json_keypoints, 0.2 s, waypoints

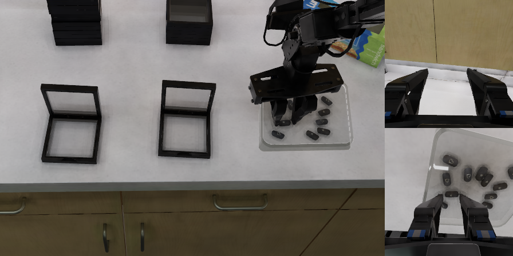R 428 -325 19, -1 -5 -100, 0 -100 5, 28. L 292 313 488, 99 7 10, 7 -100 -2, 65. Camera 1 0 701, 53 -19 -83, -21 -97 9
{"right": {"points": [428.6, -318.6, 138.5, 428.0, -301.2, 17.4, 427.9, -349.0, 20.0]}, "left": {"points": [172.7, 304.4, 475.5, 294.8, 270.0, 487.0, 288.8, 355.0, 488.7]}}

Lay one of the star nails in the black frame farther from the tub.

{"right": {"points": [428.8, -318.7, 134.5, 428.2, -301.5, 13.5, 427.7, -348.7, 16.0]}, "left": {"points": [172.7, 304.4, 475.6, 294.8, 270.0, 487.1, 288.8, 355.0, 488.9]}}
